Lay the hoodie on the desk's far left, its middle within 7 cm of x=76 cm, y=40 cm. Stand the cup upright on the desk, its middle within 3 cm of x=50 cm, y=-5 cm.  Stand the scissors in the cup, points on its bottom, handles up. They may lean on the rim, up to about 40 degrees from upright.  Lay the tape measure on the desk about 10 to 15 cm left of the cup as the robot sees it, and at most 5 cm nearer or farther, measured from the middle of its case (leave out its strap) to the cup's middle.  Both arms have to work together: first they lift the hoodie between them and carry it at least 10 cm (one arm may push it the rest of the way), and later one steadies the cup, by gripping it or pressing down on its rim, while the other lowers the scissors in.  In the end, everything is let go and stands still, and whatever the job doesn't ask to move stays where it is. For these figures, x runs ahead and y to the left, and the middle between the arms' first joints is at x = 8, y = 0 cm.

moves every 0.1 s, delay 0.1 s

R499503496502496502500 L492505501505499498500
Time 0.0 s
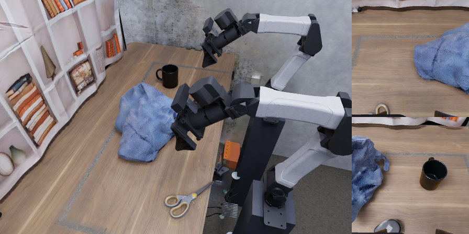C543 R533649500427566519523498597073 L503649381428567519525500597073

R499506492505491503500 L484509503510497496500
R501513487508485503500 L474517506517496492500
R504525480510480501500 L469525509521496489500
R503530477511477500500 L467529511524496487500
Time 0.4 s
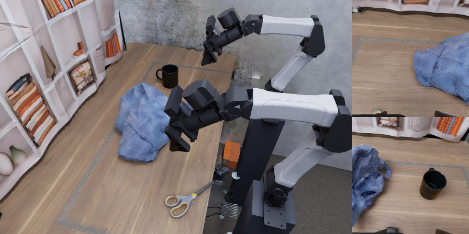C543 R531646500420557518517494598073 L496650381428566522521490597073

R503531476512476500500 L468527514526497487500
R503530476512475501500 L468525515527497487500
R503529475512475501500 L469524515528497487500
R503530475513475501500 L469524515528496487500
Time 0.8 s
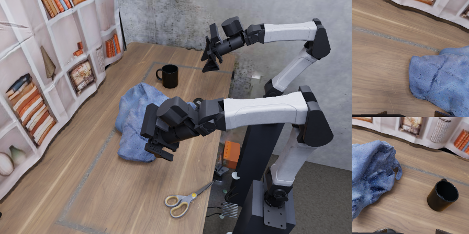C543 R530651494413549505495480598073 L482658383433566535512463592073

R503530474513475501500 L469524515528496487500
R504531475513475501500 L470524514528496486500
R504531475513475501500 L470524513529496486500
R503530474513474501500 L470525513529495486500
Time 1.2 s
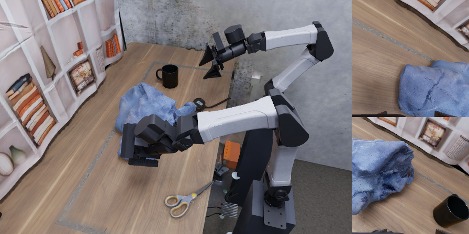C543 R529655488410543492476466591073 L470665385436561547502440580073

R503530474513474502500 L470525512529495485500
R504530473514474502500 L471526512528496484500
R505530473514474502500 L470526511528496484500
R505530473514474503500 L470526511528495484500
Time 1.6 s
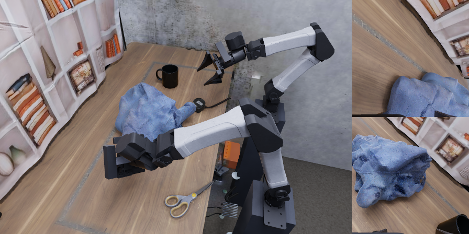C543 R528659483411540479461454579073 L459670388438554557493423564073

R504529474513474503500 L471526510529495484500
R505532473513474502500 L476532511527496484500
R505533473513474502500 L482539513525496483500
R504537471513474502500 L496545515518498485500
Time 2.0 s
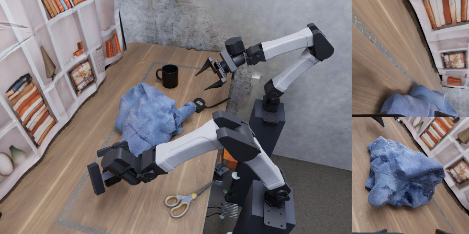C543 R527662477414536464449440562073 L448676391438542566484411542073

R503538470513474502500 L507548516512499487500
R495542468510479500500 L515539518507500490500
R489544468508484498500 L522537521504501489500
R493540475505490495500 L521535520503501489500
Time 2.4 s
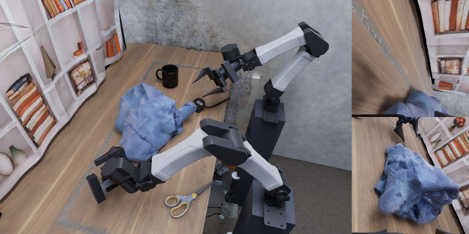C543 R522668468421534449443428540073 L446683394437537569479407531073

R494539481503494494500 L520529518502501490500
R491533485502497495500 L517523514501500492500
R491534486501499494500 L516521512500499493500
R496527491501500494500 L513517510500499494500
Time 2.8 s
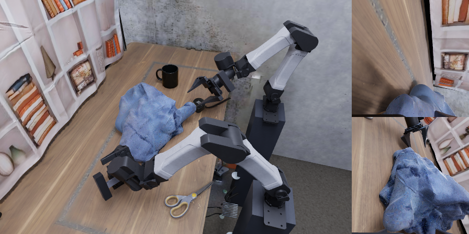C543 R519674463425536445440428535073 L449687398440538570476408530073

R495520493501501496500 L513513511500499495500
R493516493500501497500 L513510511500499496500
R493517492500501496500 L514510512499499496500
R495515494500501496500 L512507511499499496500
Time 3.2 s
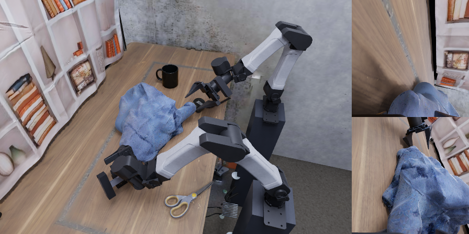C543 R516678460425538445439428534073 L451690400441539570474408530073

R495512495500501496500 L509503507
R494512495500501497500 L507500504
R494512494500501497500 L508500503
R494513493499501496500 L508500503
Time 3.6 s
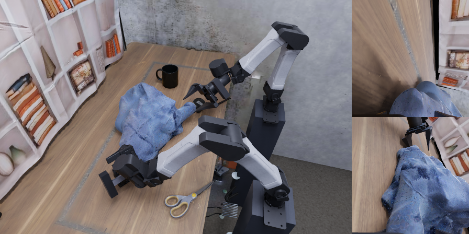C543 R514679459425538446439428534073 L452691402441540570473409530073

R495512494499501497500 L508500503
R497511496499501497500 L506500504
R499510498500501497500 L505500504
R500509498500501497500 L504500504
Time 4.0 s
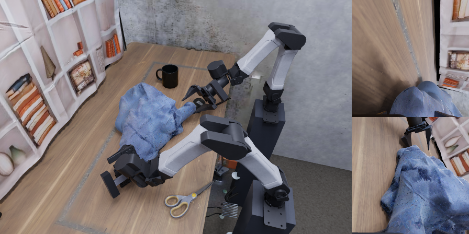C543 R513680458425538446439429534073 L453691402440542568472409531073

R500509498500501497500 L503500504
R500509498500501497500 L502499503
R500507498 L502499503
R501505499 L502499502
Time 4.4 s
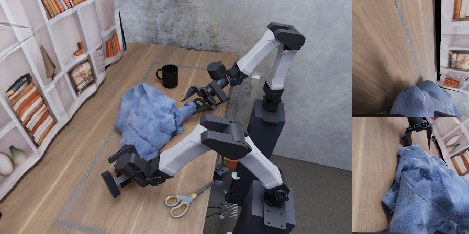C543 R513682458425539446438430535073 L454691402440542568471409531073

R501503500
hold
hold
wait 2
R501501500500499500460 L506501506501501500460
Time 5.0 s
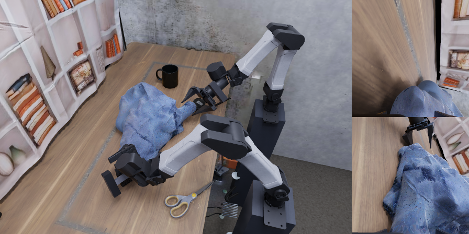C543 R513682458425540447438430535073 L454691403441542569471409531073

R501501500500499500460 L511503511501501500460
R501500500500499500460 L511504512501501500460
R501500499500499500460 L511502515501502500460
R501499498500499500460 L510501515502503499463
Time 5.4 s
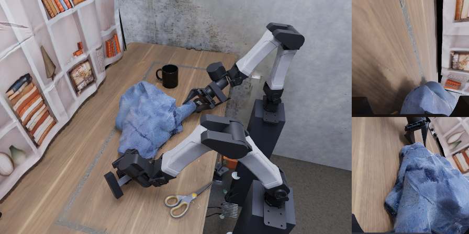C543 R513683458425541447437430535051 L455693402438542566472409531038

R501499498499499500460 L510501515502504498464
R500494498 L510496515503505498464
R501489498 L510491515503505498490
R500480498 L510480515503505498490
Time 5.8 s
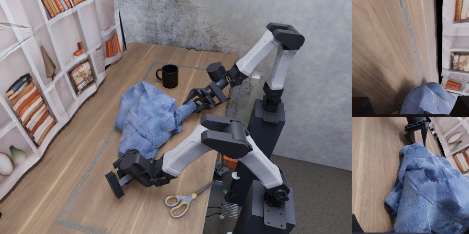C543 R513683458426541447437430535051 L455693402437542566472409531037

R500471498 L511468516503505498490
R499462498 L509457516503505500490
R497456497499498504490 L507448517504505501490
R493450493500497506490 L504440515506505503490
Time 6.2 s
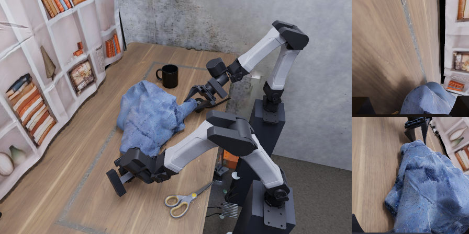C543 R515678459428545448433436537051 L458690402440548564467412535036

R489444490501497508490 L500432512507505504490
R482447480501495510490 L493436502508504505490
R477452470500493511490 L489442491509504506490
R474463462500492510490 L488455480509503505490
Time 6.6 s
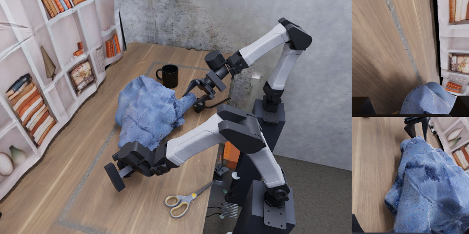C543 R512671458428546448433436537051 L456680400438548562467412535036

R472474457500491507490 L488469474508503503490
R473480456499491506490 L489477472508503501490
R473482456499492506490 L487479474508503502490
R473484458500493506490 L486483476509504501490
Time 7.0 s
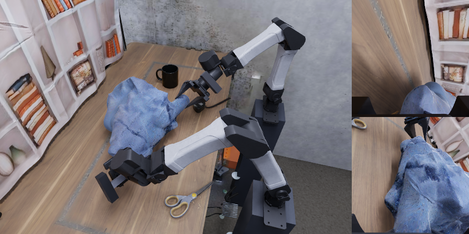C543 R504666447430544444433434533051 L451674386433546558468411533036

R474487458500493504490 L486490477509504500490
R475490457500493504490 L487494477509504499490
R475490457500493504490 L487494476509504499490
R475489457500493504490 L486494476509504499490
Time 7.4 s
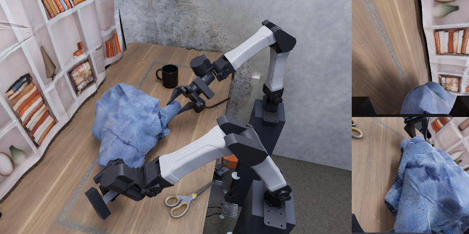C543 R495666436432543440432433530051 L446673372429546554467411532036

R475488457501493504490 L486493476509504500490
R475488456501493504490 L486493475510504500490
R475488456500493504490 L486493474509504500490
R475489456500493505490 L486493474509504500490
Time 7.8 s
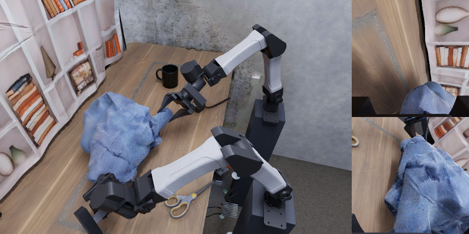C543 R487666425435543437430434526051 L441673359427546551465411530036

R476490456500493505490 L486494474509504500490
R476489456501492505490 L485495474510503501490
R476490456501492505490 L485496473510503501490
R477493456501492505490 L486499474509502500490
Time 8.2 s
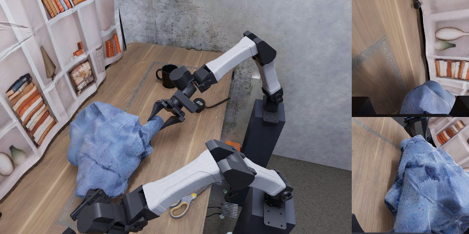C543 R478667414438543434429434523051 L436673345425545548465411529036

R479497457501492505490 L487502475509502500490
R485506465501493505490 L490513483509503500490
R491514472501494505490 L492523490509504500490
R497520480501495504490 L494530499509505499490
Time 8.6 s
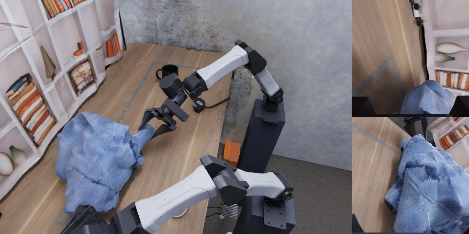C543 R471670405441542431428434521051 L431676335423545546464411527036

R500519484501496504490 L495530502509504499490
R502513486501496504490 L497523503508504500490
R504509486501496504490 L498518503508504500490
R505507487501496504490 L499518503508503499490
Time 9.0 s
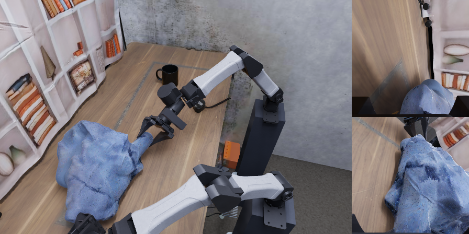C543 R469677404441543431428434521051 L430684334424544547465410527036

R506508487501495504490 L499520502508503499490
R506507487501495504490 L499520502508503498490
R506506487501495503490 L499520502508502497490
R506505487501495503490 L499518500507502498490
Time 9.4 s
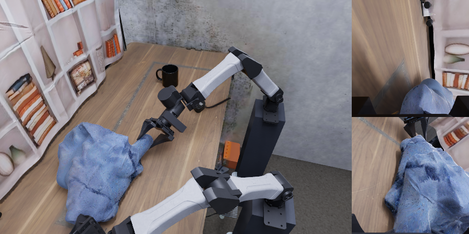C543 R469680404441542431429433521051 L429687334424543549467410527035

R506506488501496503490 L498518500507501498490
R506508488501496503490 L498520499506501497490
R506507488501496502490 L499519499506501497490
R506505489501496502490 L500518499506501497490
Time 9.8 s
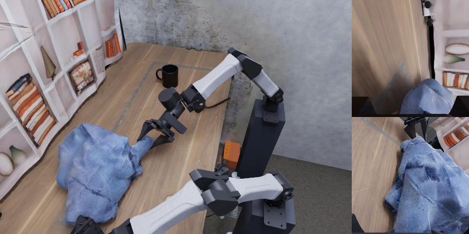C543 R469681404440541431430432520051 L429688334424541550468409526035

R506505489501496502490 L500517500506501496490
R506505489501496501490 L500517500506501496490
R506505489501496501490 L501517500506501496490
R506505489501496501490 L501516500506500496490
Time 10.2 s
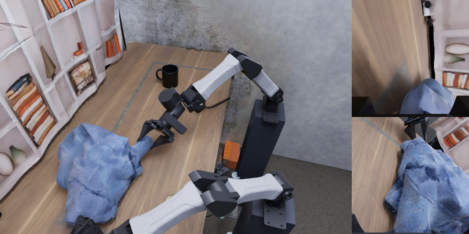C543 R469681403440541431430432520051 L428688334424541550468409526035

R506504490501496501490 L502515500505500496490
R505504492501497501490 L501512501504500497490
R504503494 L501508502503500497490
R503503496 L500505503503500497490
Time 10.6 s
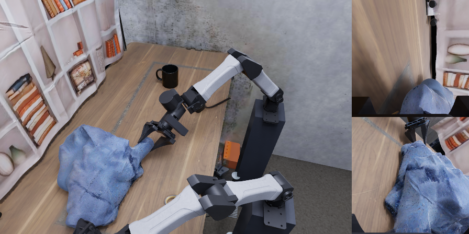C543 R470682402441541430430431518051 L429691333424540552467408524035

R502502498 L500502504
R501502499 L500500503
R501502499 L501500503
R501502499 L501500504
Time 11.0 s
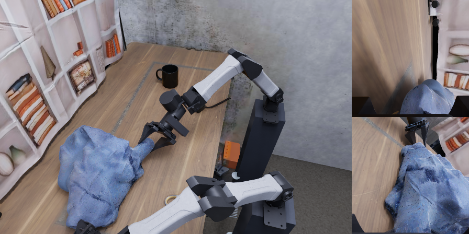C543 R470682401442541430430431518051 L429692332425541552467409523035

R501502500 L501499503
R501502500 L501499503
L500499503
L500499503
L500499503
L500499503
L500499503
L501497499501499500522
L501495496501497500522
L503494493501496499521
L502490488495497504500
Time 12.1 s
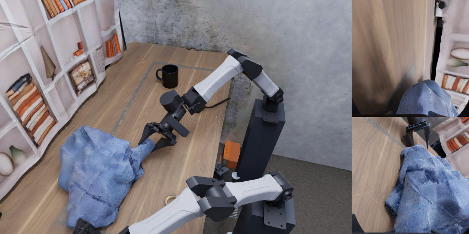C543 R471682401442541429431430516051 L429693333426542553459410514057

R499498502 L500484483490498508500
R499498502 L500480480488498510500
R499498502 L501478477487497510500
R499498501 L502477474487496510500
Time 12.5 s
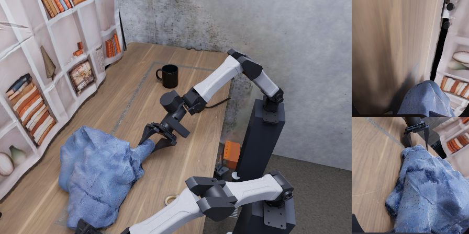C543 R471683401442541429431430516051 L430694333426542552455411509056

R499498501 L501477475487497510500
R499498502 L500477476487498511500
R498498502 L500477477486499512500
R499498502 L500477477486499512500
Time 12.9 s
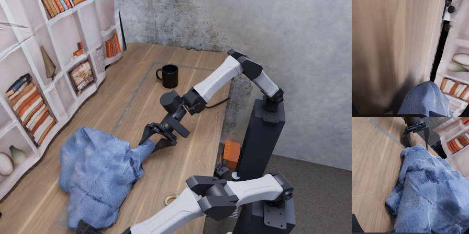C543 R471683400443541429431430516051 L430694333426543551454411508056

R499498502 L500477477486499512500
R499498502 L500477477486499512500
R499498502 L498478481486500511500
R498498502 L497480484487500511500
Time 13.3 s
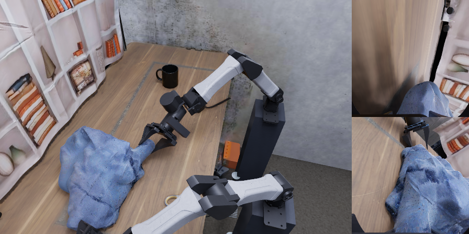C543 R471683400443541429430430516051 L431692332425542550456411509056

R499498502 L497485488488501509500
R499498502 L498493492491501506500
R498498502 L499506497493501503500
R498498503 L499518498496500500500
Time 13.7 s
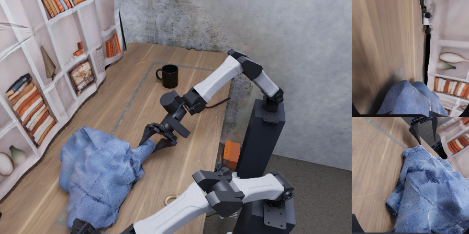C543 R471683400443541429430430516051 L430684329421539547464408516056

R498498503 L499519498498500498500
R498498502 L500519499499499497500
R498498502 L500518499500499497500
R498498502 L499517499500499497500
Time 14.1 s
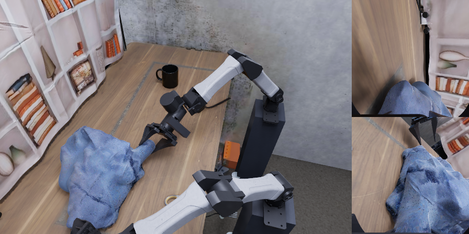C543 R471683400443541429430430516051 L430684329421539547466408519056

R498498502 L500516499501499497500
R498498502 L500514499501499497500
R498498502 L500507499
R498498502
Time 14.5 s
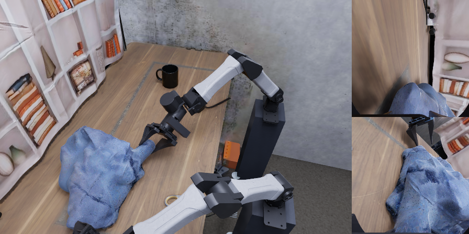C543 R471683400443541429430430516051 L430688328421541546464409519056

R498498502 L500497500
R498498502 L500497501
R498498502 L499497501
R498499501 L500497500
R499499501 L499497500
L499497500
L499497500
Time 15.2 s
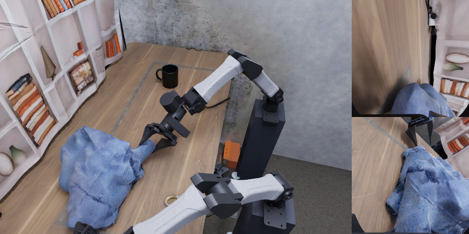C543 R471683400443541429430431516051 L430688328421541546463409519056

hold
hold
hold
L507488493500496500518
L514476487500491500518
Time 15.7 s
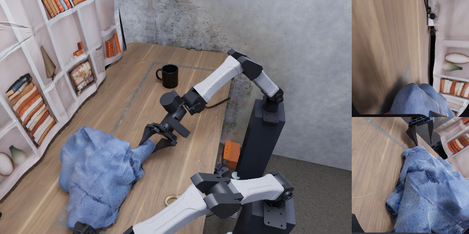C543 R471683400443541429430431516051 L430688328421541546463409519061

L515475488500492500509
L518459484499490501500
L521449482497489503500
L525447483496488502500
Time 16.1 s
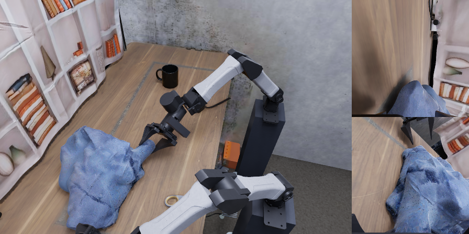C543 R471683400443541429430431516051 L435686325419543540459410515075

R498499498 L531458494492494499500
R496499497 L537473506489500495500
R494499496 L537487513487504494500
R488500492498498501490 L538495516484507494500
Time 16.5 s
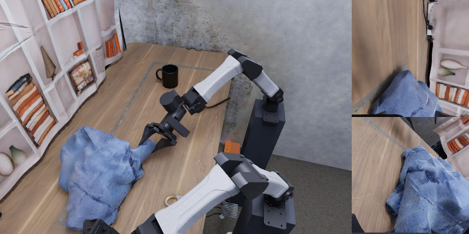C543 R471682400443541429429431517051 L444675323420549533453413516075

R483501489497497502490 L540497518482508493500
R483501489497496503490 L536496517483509495500
R484500485496493503490 L535493520481510496500
R482500483495491504490 L537494523481511495500
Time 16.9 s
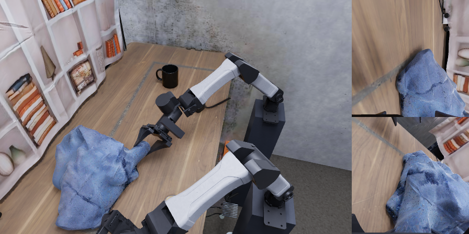C543 R466682397442538428430432521051 L456677327428562532445422528075

R484500484496491504490 L535496522483511495500
R484500485496491504490 L536497521482511494500
R483499485495490504490 L539499521482511493500
R485499486496490504490 L537499519483510494500
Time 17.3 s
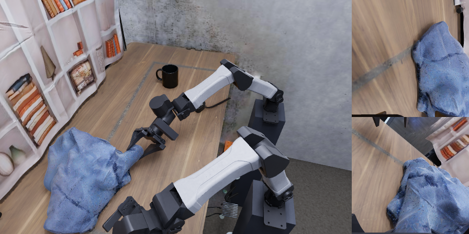C543 R460681392444532423430432523051 L467677334438573530441432544075

R488500489498492504490 L537498519483511494500
R491500491500494504490 L540499519483511492500
R493501492501494504490 L538500518484510493500
R492502492502495504490 L538501518483511493500
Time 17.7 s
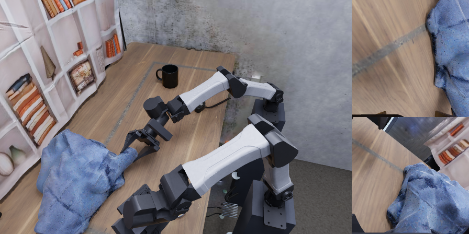C543 R456681389446528420430433524051 L478678341449582525440445558075

R491502491502495504490 L542502518483511492500
R493503492502495504490 L539502517484510492500
R498505495502495504490 L539501516484510492500
R503506498502495504490 L541502517484510492500
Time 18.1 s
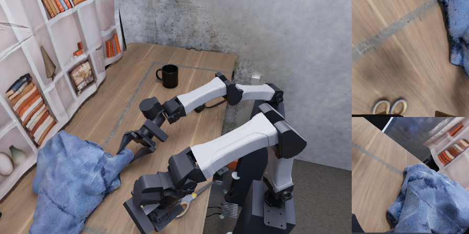C543 R453680387447528420429434524051 L489678347460590518441460571075

R505507499503495504490 L539502515485509492500
R507508501503495503490 L540502515485509492500
R510504503503496502490 L539503514485509492500
R511503504504496501490 L539503513486509492500
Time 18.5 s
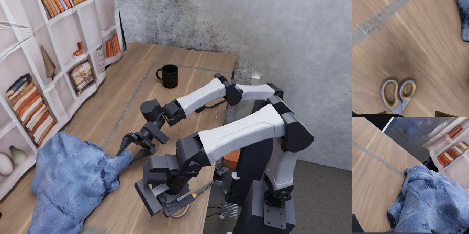C543 R453682387447525419431432524051 L500679353471595509445476580075

R509503503504496501490 L528502507489507495500
R507503502504496501490 L524501505490505496500
R506503502504496501490 L523501505491505496500
R506503502504496501490 L524501507492505496500
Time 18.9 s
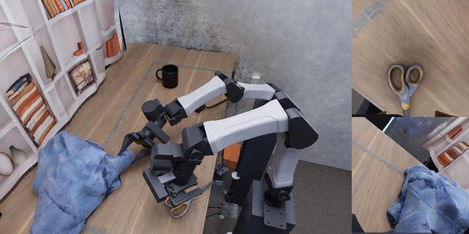C543 R453682387447525419431432524051 L507680357478598501449488585075

R506503502504496501490 L522501506494504497500
R506503502504496501490 L520501505495503497500
R506503501503496501490 L518501504495503498500
R505502500503496501490 L517501505496503498500
